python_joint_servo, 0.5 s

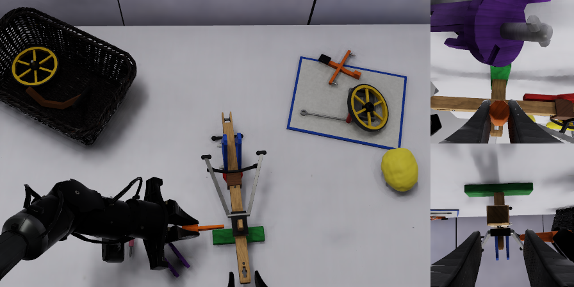R joints 98 110 -38 -80 63 -25, 165 -32 76, 86 10 -51, -9 100 3, 34. L joints -22 95 -41 -65 42 -64, 249 60 78, 4 -69 -72, 99 11 -5, 14. Camera 28 14 931, 40 0 -92, 1 -100 0
right.servo_j([1.704, 1.913, -0.671, -1.396, 1.099, -0.435])
right.gripper.move(0.034)
left.servo_j([-0.383, 1.652, -0.716, -1.139, 0.738, -1.119])
left.gripper.move(0.014)

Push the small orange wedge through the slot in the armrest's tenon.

right.servo_j([1.678, 1.940, -0.666, -1.426, 1.092, -0.428])
left.gripper.move(0.000)
